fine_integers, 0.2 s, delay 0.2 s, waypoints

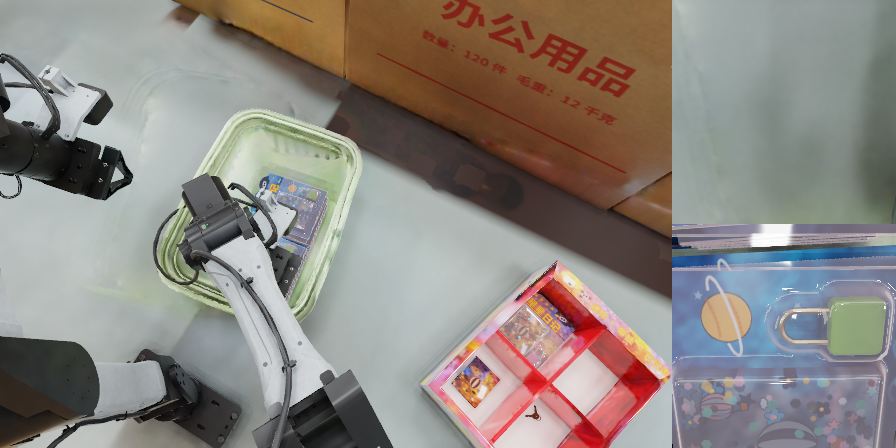R 244 183 80, 14 0 -99, 10 -99 1, 82. L 229 422 237, 32 5 -94, 18 -98 1, 82. Camera 147 -5 783, 30 16 -94, 48 -87 0
24383,18313,8036,31270,1619,2136,8249,22893,42171,23711,-30675,-2759,-5189,8167

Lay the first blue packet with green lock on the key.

24392,18325,8052,31346,1592,2248,5590,22882,42085,23701,-30701,-2645,-5195,8262
